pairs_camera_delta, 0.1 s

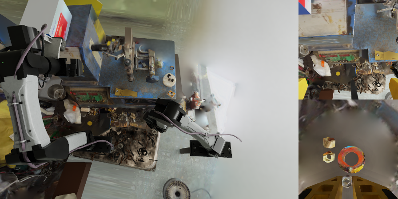R 14 139 1132, -26 -6 97, 81 -56 18, 9. L -326 -128 631, 4 -17 99, 100 5 -3, 94. Camera 1132, 1 -32 -95

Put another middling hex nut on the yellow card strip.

R: position x=-13 y=-14 z=-17 rotation rx=+1.1 ry=-2.0 rz=+0.7 grip=-4 | L: position x=+0 y=+0 z=+0 rotation rx=+0.0 ry=+0.0 rz=+0.0
